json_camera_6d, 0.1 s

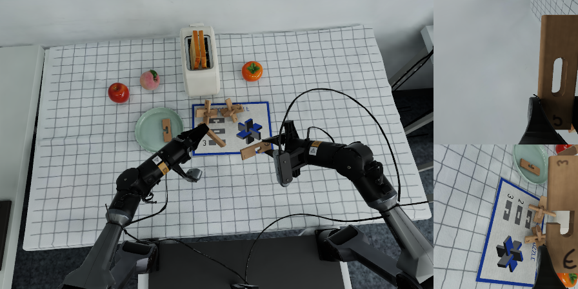R 138 3 725, -62 -13 77, -22 -92 -32, 28. L -39 -39 728, 71 -62 33, -33 12 94, 28. Camera 974, -1 -31 -95
{"right": {"position": [0.138, 0.003, 0.725], "rotation": [-0.754, 0.368, -0.544, -0.216, -0.922, -0.323], "gripper": 0.028}, "left": {"position": [-0.039, -0.039, 0.728], "rotation": [0.623, 0.773, 0.123, -0.332, 0.119, 0.936], "gripper": 0.028}}

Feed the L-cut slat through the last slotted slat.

{"right": {"position": [0.138, 0.003, 0.725], "rotation": [-0.754, 0.368, -0.544, -0.216, -0.922, -0.323], "gripper": 0.000}, "left": {"position": [-0.011, 0.013, 0.706], "rotation": [0.401, 0.861, 0.313, -0.364, -0.164, 0.917], "gripper": 0.001}}
